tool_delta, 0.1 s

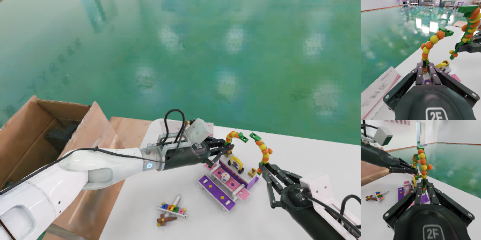R 164 548 275, -39 25 89, 92 2 40, 10. L 83 574 365, 83 42 37, 40 0 -92, 11. Camera 719, -9 76 64, 99 12 0

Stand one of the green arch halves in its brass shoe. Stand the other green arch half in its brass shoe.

R498496506500500499490 L500500500500500500489
